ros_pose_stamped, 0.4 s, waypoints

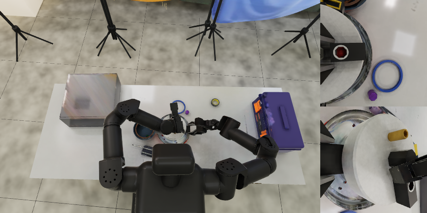R 351 -159 107, 2 71 -70, 100 -3 0, 52. L 374 -39 170, 33 6 -94, 17 -99 -1, 34. Camera -19 35 1404, 38 1 -92, 3 -100 0
right_pose: {position: {x: 0.3506, y: -0.1594, z: 0.1067}, orientation: {x: -0.661, y: -0.643, z: -0.277, w: 0.268}}
right_gripper: {position: 0.0519}
left_pose: {position: {x: 0.3745, y: -0.0395, z: 0.1704}, orientation: {x: -0.982, y: -0.081, z: -0.170, w: 0.018}}
left_gripper: {position: 0.0342}

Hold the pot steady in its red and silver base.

right_pose: {position: {x: 0.3505, y: -0.1594, z: 0.1067}, orientation: {x: -0.662, y: -0.643, z: -0.277, w: 0.268}}
right_gripper: {position: 0.0111}
left_pose: {position: {x: 0.3742, y: -0.0461, z: 0.1710}, orientation: {x: -0.984, y: 0.046, z: -0.173, w: -0.002}}
left_gripper: {position: 0.0000}
